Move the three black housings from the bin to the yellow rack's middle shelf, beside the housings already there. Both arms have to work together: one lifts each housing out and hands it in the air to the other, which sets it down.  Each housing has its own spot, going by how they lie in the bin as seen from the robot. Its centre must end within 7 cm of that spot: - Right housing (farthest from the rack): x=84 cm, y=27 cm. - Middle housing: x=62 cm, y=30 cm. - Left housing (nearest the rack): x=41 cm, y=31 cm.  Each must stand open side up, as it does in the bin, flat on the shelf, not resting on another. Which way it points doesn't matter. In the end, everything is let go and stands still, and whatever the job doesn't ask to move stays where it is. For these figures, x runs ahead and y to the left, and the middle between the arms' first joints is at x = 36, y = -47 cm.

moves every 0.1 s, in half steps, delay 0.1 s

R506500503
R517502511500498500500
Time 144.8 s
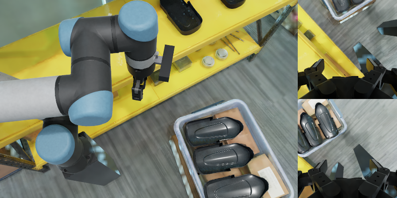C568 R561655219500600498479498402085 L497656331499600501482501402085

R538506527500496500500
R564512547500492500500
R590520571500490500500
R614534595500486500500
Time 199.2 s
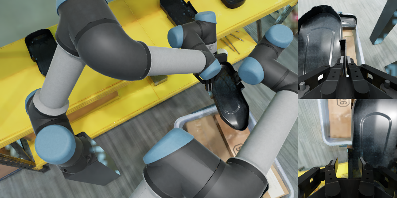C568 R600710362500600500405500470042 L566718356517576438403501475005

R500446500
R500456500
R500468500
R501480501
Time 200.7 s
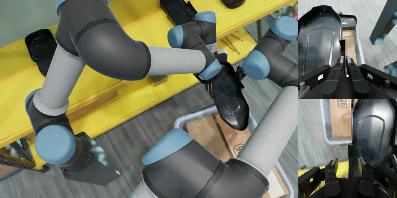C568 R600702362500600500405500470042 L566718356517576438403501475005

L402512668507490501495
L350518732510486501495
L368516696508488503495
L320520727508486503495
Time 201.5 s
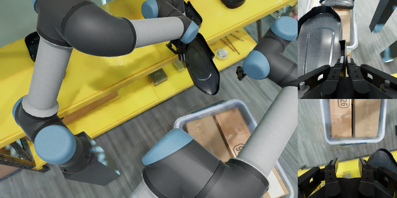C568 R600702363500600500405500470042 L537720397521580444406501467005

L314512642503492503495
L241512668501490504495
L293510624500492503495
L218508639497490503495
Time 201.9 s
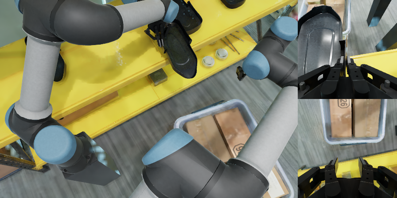C568 R600702362500600500405500470042 L512721417522581446407501463005

L278506603499492501495
L206504607496490501495
L271504576497492500495
L206502573494490500495
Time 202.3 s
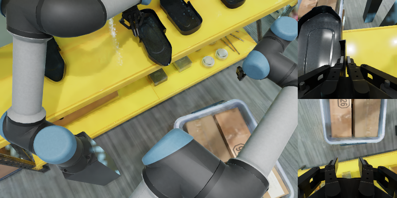C568 R600702362500600500405500470042 L483721432523581447409500460005

L272502549497492500495
L216500540493492499495
L282500525496494499495
L238496512494492497495
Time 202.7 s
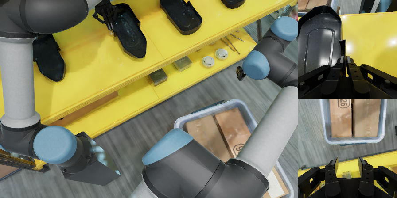C568 R600702362500600500405500470042 L452721439525580446410499456005

L219494495493492496495
L272496490493494496495
L272494478493494496495
L299496471493494496495
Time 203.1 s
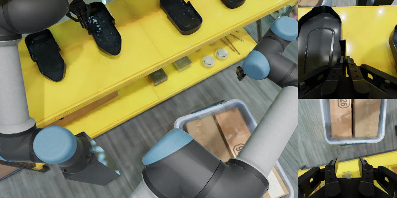C568 R600702362500600500405500470042 L421720440528579445411499454005

L337496473494496494495
L385500479496496496495
L431502484
L463504491
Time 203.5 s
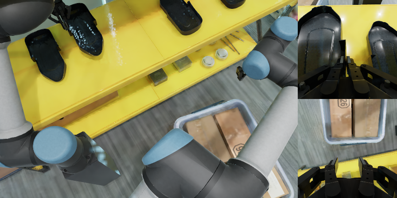C568 R600702362500600500405500470042 L401719437531577444412500452005

L482504496
L492504497
L496506499
L499506499
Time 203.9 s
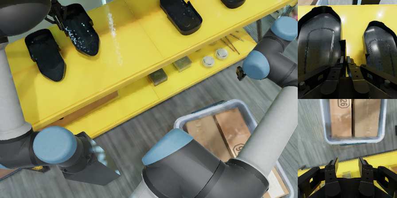C568 R600702362500600500405500470042 L398718437531577444413500451005

L500504500
hold
hold
hold
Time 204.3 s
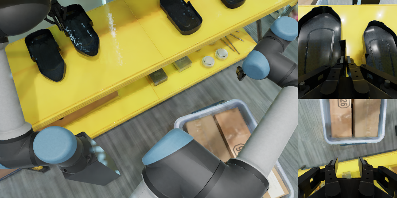C568 R600703362500600500405500470042 L398719436531577444413500451005

hold
R501502499
R506510494500496500500
R513522484500490500500
R521538476500484500500
R530552465500476500500
R538566453500470500500
R545580441500462500500
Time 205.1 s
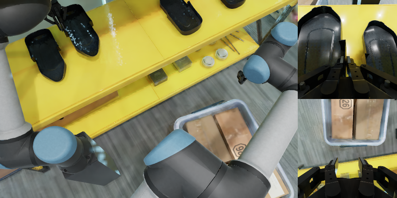C568 R602707360500600500407500464042 L398719436531577444413500451005

R550592428501456499500
R551602415501452499500
R550612403501446499500
R547618388501442499500
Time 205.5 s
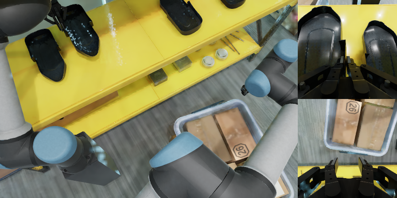C568 R608718352500600500414500449042 L398719436531577444413500451005

R541624377500438500500
R534628367500436500500
R527628357500434500500
R516628349500432500500
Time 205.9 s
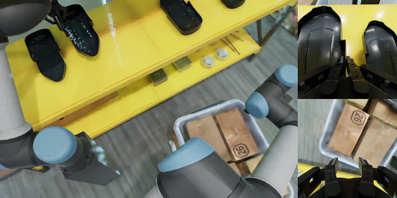C568 R613733338500600500430499429042 L398719436531577444413500451005

R506624342501430499500
R495620339501430499500
R483614336501430499500
R472606336501430499500
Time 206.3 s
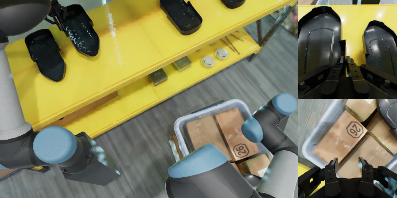C568 R614749319500600500453500412042 L398719436531577444413500451005

R464596339500432500500
R454586343500434500500
R448576349500436500500
R444568358500440500500
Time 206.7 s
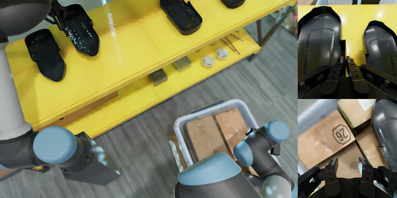C568 R610762300499600500480500402042 L398719436531577444413500451005

R441558367501442499500
R441548378501448499500
R444538392501452499500
R446530407501458499500
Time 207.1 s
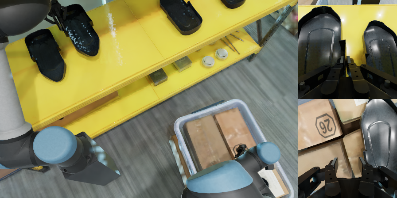C568 R604770283499600500504500400042 L398719436531577444413500451005

R452522424500466500500
R461516441500472500500
R472510458500480500500
R483504475500488500500
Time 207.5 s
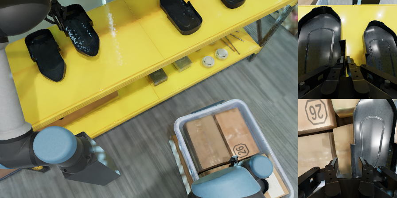C568 R598773273499600500519500402042 L398719436531577444413500451005

R492502486501494499500
R496500493
hold
hold
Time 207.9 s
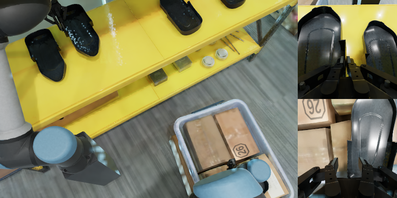C568 R596774271499600500523500403042 L398719436531577444413500451005

hold
hold
hold
hold
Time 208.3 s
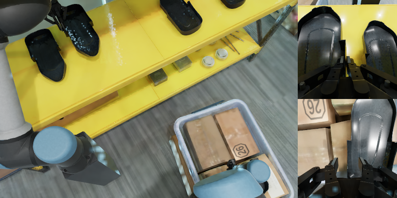C568 R596774271500600500523500403042 L398719436531577444413500451005

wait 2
R504512501499500501500 L499512499
R506522503 L499522499
R508534506497500503500 L499534499
R508544506 L499542499
R507542504 L499542499
R506544503497498503500 L499544499499502499495
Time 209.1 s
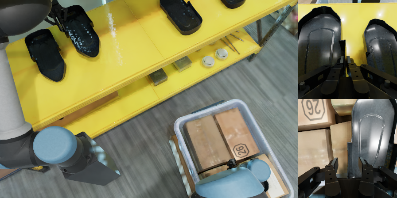C568 R597776271499600500523500403042 L398722437531577444413500451005

R506546503 L499546499
R504550501 L497548497
R503552503497500503500 L499550496
R503548503 L499548496
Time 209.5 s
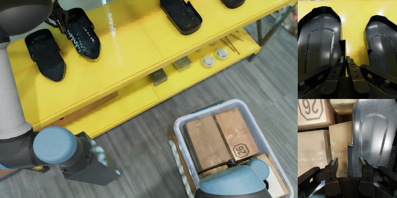C568 R598781271499600499523500403042 L398726437531577444412501452005

R501550501 L499548496500500497495
R500550500 L497548497
R500544500 L497544497
R497544500 L497542497
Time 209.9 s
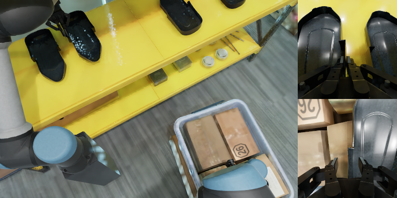C568 R598786272498600499523499403042 L398731436532577444412501452005

R497544500 L497542497
R497534500 L497534497
R499526499 L497526497
R499516499499498499460 L497520497499500499537
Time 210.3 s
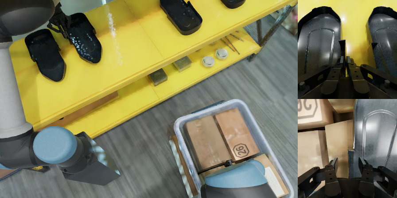C568 R598791272498600499523499403042 L398735436532577444412502452005

R499510499499498499460 L497514497499500499537
R499508499499498499460 L497510497500500500537
R497506500 L499506499500500500537
R497506500499500501466 L499502499500500500527
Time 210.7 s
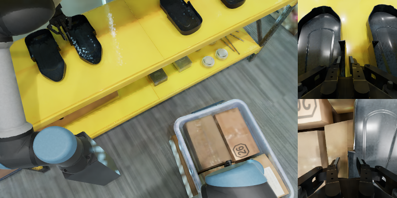C568 R598792272498600498523499403027 L398737436532576444412502452023

R497504500499500501481 L499500499500500500512
hold
hold
hold
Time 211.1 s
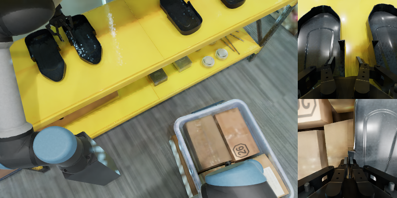C568 R598792272498600498524498403003 L398737436533576444412502452042

hold
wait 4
R501492501 L499486504
R501484501 L496476510
R501476501 L494464514
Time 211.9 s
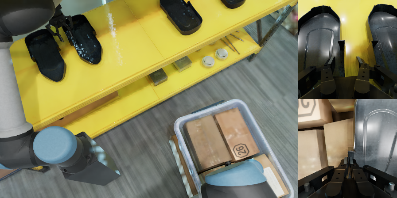C568 R598793272498600498524498403003 L397737436532576444412502452042

R501470501 L491458517
R501470501 L491460517
R503464500 L490458518
R503460500 L490458518
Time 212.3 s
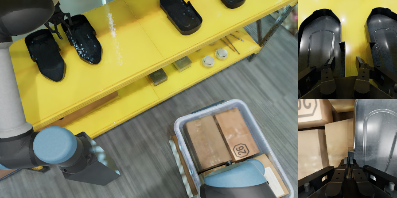C568 R598790272497600498524498403003 L397733437532576443412502452042

R503456500 L490456521
R503452500 L489454523
R503450500 L489452523
R503456500 L489458520
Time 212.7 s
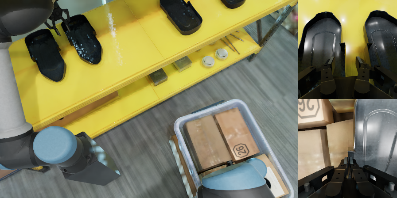C568 R598786272497600498524498403003 L396728439532576443412502452042

R503454500 L489458520
R503452500 L489458520
R501450501 L489458520
R501460501 L491468517
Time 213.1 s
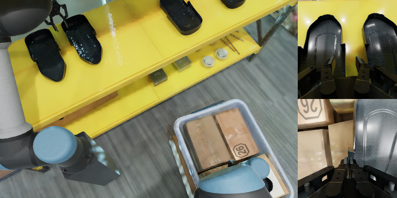C568 R598781272497600498524498403003 L394723441532576444412502452042

R503472500 L494480511
R503482500 L496490507
R501488499 L499498504
R501492499
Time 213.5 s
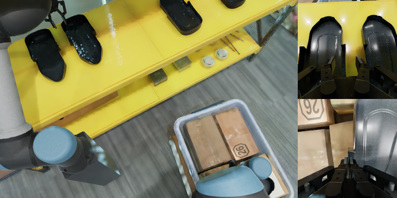C568 R598777272497600498524498403003 L394720443532576444412502452042

R500494500
R503494500
R503496500
hold
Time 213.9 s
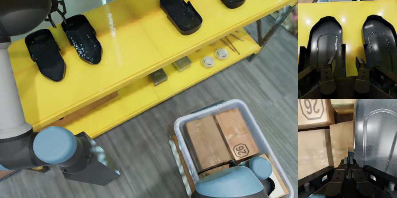C568 R598777272497600498524498403003 L394720443532576444412502452042

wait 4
R500500503
R504498510500504500497
R511496520500510500497
R520492534500516500497
R528488551500524500497
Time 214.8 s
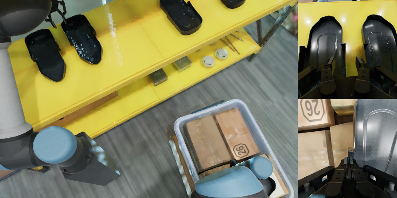C568 R599776272498600498522498402003 L394720443532576444412502452042

R534482568500530500497
R539478582500538500497
R542470596499544499497
R544464609499548499497
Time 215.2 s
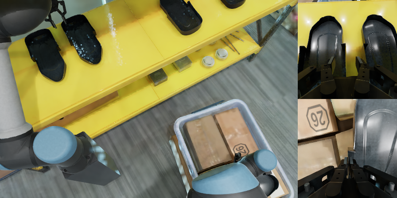C568 R603773280498600498510499401003 L394720443532576444412502452042

R545456622499554499497
R542448633499558499497
R539440641499562499497
R534432647500564500497
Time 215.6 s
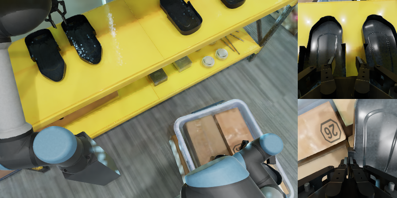C568 R609768294499600498488498401003 L394720443532576444412502452042

R527426654500566500497
R520418658500568500497
R510412660500570500497
R501406660499570499497
